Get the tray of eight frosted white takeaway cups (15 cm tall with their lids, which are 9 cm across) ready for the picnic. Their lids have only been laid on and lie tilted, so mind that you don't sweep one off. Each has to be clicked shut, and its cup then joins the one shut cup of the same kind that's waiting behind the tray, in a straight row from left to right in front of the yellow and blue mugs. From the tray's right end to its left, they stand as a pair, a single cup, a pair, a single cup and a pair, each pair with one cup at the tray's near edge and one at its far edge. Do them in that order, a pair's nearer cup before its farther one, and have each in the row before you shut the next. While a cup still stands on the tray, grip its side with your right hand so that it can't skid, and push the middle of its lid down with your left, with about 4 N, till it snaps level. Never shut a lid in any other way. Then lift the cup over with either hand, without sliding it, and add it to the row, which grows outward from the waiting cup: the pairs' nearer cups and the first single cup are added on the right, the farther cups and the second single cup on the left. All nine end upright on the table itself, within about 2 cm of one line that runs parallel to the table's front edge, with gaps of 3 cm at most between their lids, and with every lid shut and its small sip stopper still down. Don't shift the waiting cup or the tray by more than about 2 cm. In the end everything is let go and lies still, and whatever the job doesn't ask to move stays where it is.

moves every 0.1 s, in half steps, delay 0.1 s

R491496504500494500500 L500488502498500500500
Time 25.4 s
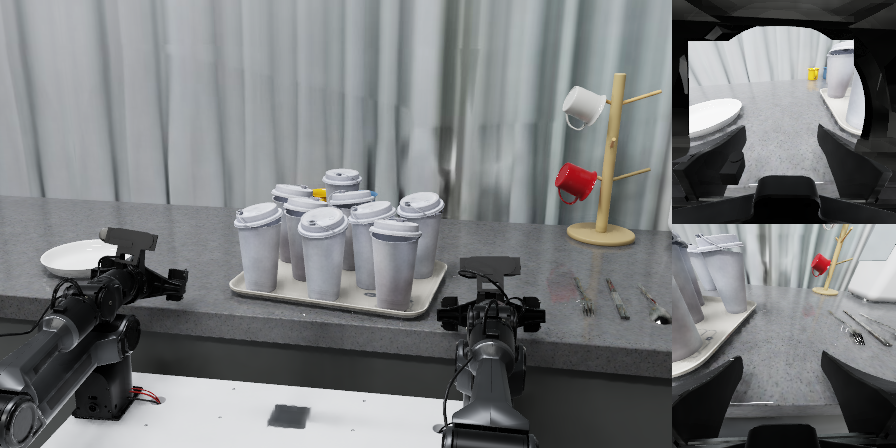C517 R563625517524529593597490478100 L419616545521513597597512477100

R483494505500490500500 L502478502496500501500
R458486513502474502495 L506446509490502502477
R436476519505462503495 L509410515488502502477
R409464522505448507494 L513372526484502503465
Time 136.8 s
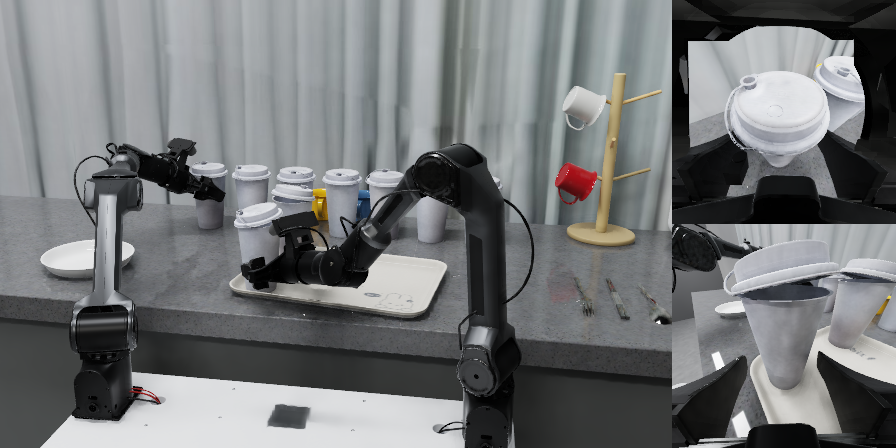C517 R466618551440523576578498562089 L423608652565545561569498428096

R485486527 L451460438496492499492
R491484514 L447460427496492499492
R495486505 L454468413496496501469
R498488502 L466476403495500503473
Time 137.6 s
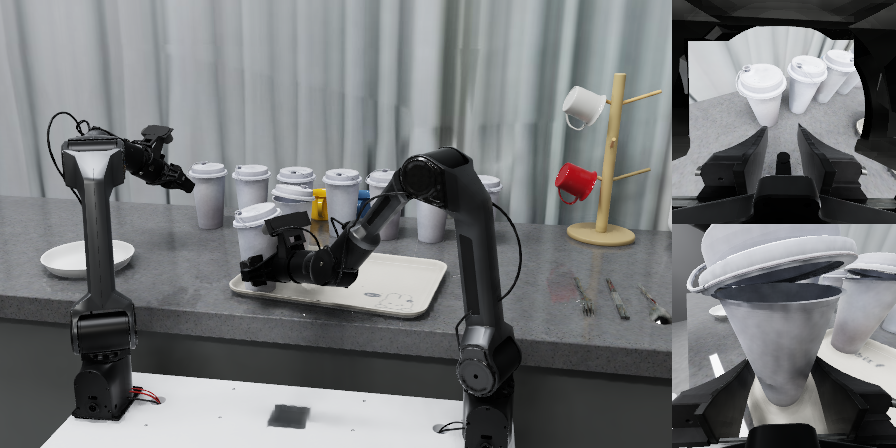C517 R464619555441522577579498561067 L415596625560550562573497432038

L586480389494502501478
R502496500 L596482391492502502485
R502498500500500500507 L599486393488502502479
R502498500 L595490393486502503486
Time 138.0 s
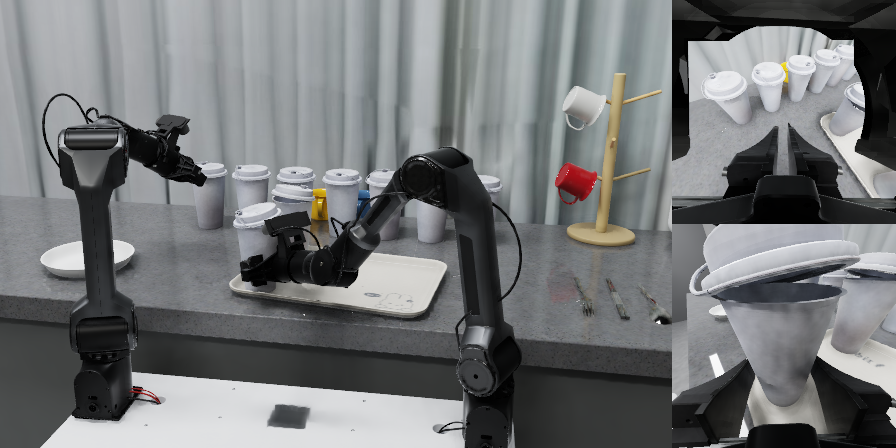C517 R464619555441522577579498561067 L429587605560551562572499430008

R502496500 L591492396483502505500
R502498500 L587494397481502508500
L582498398480500510500
L576502399480500512500
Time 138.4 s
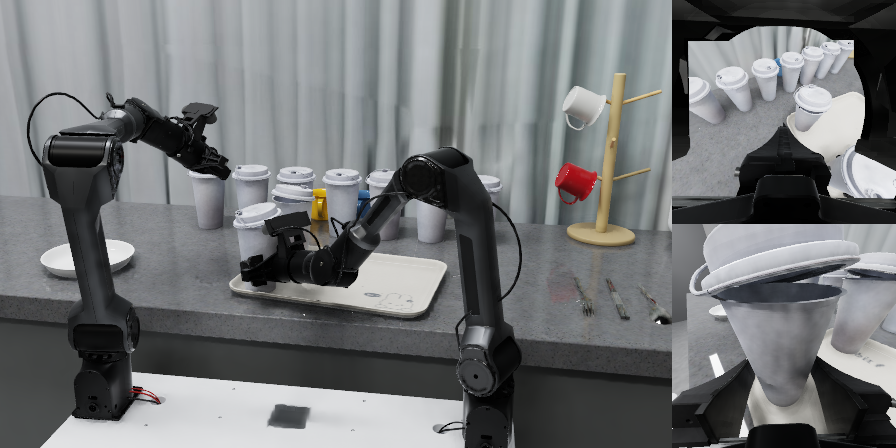C517 R464619555441522577579498561067 L446579584561554557569499427000

L569514405484498511500
L563522408486496511500
L551530427490492510500
L540532447494490509500
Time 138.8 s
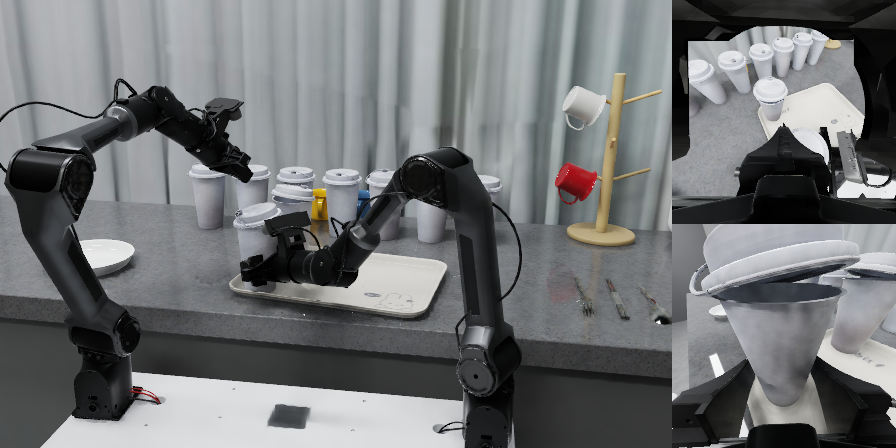C517 R464619555441522577579498561067 L460576559561561551566496425000

L526532478497490507500
L518530500502490508500
L513526522504492507500
L509522535504492507500
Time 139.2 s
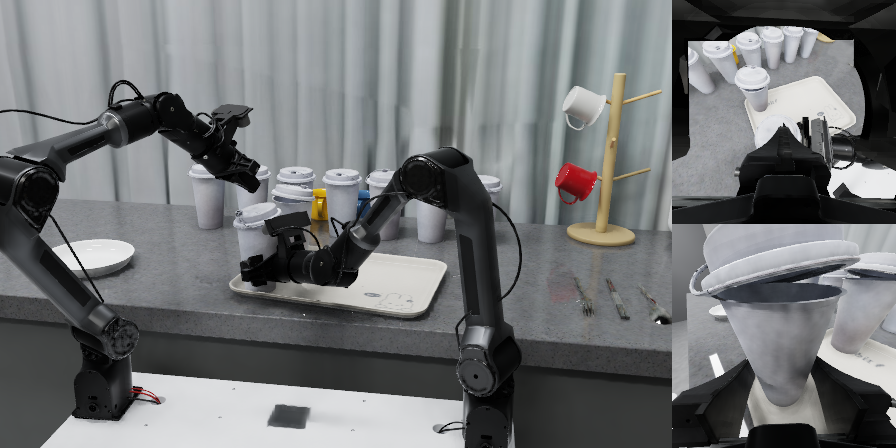C517 R464619555441522577579498561067 L463577551560563550568495427000

L508520541505494507500
L508522541506496509500
L506522542506496509500
L506522542506496509500
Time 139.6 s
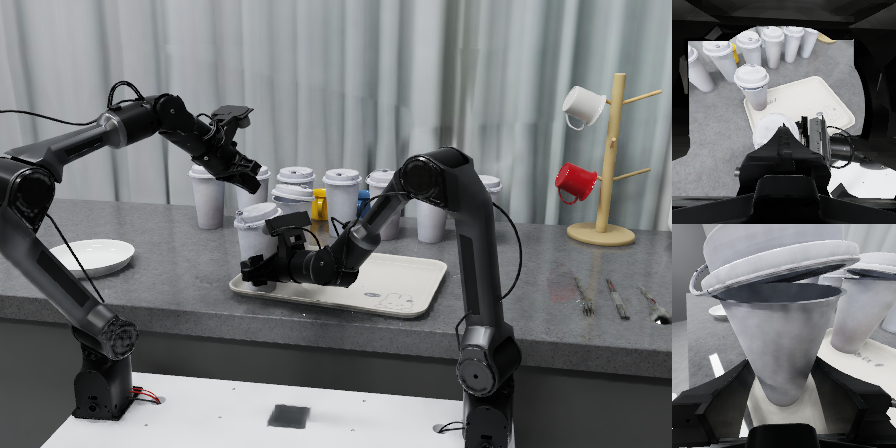C517 R464619555441522577579498561067 L463577551559562551568494427000

L506520538504496509500
L505518527502498508500
L503512516
L501504506
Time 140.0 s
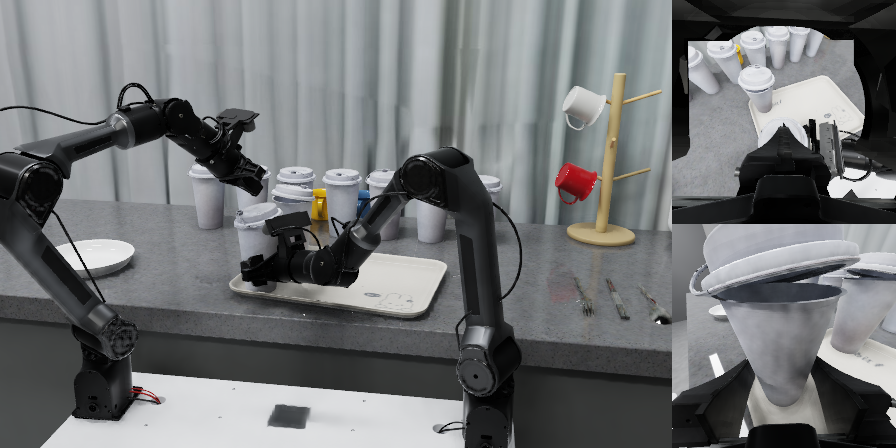C517 R464619555441522577579498561067 L463580555556563553570498428000

hold
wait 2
L500506500498500500500
L500512500496500503500
L500516500
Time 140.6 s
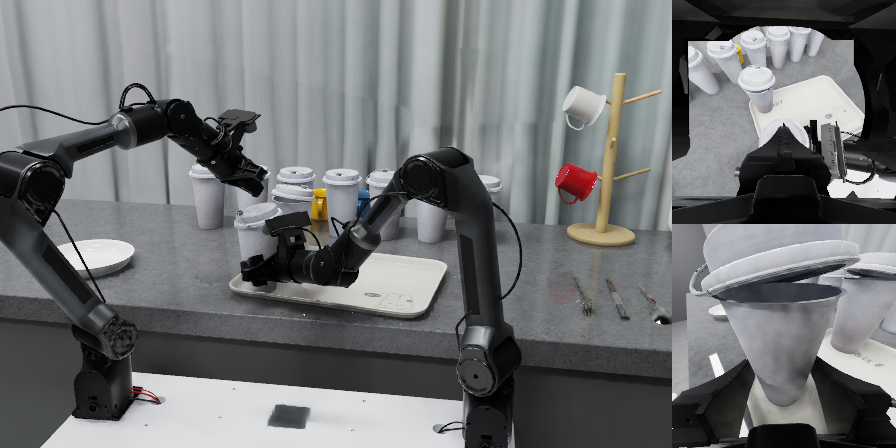C517 R464619555441522577579498561067 L464580556556564553570499428000

L500520498495500503500
L500520498495500503500
L502520500495500503500
L502520500495500503500
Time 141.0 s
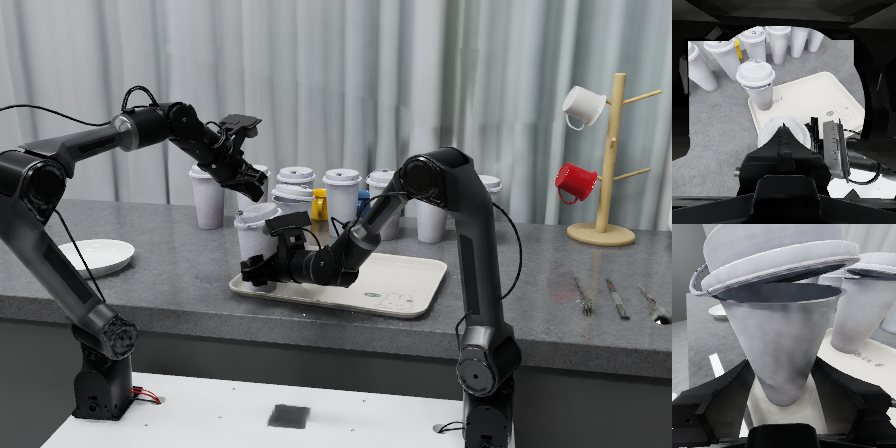C517 R464619555441522577579498561067 L463582556555566552570498428000

L502520500495500503500
L502520498495500503500
L502520498495500503500
L500520498495500503500
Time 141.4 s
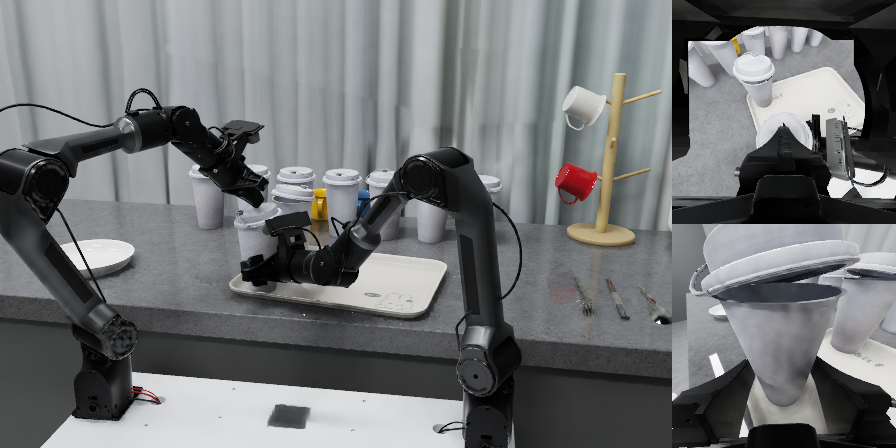C517 R464619555441522577579498561067 L464585556554568550570498428000

L500518498495500503500
L500518498495500503500
L500518498495500503500
L500520498495500503500
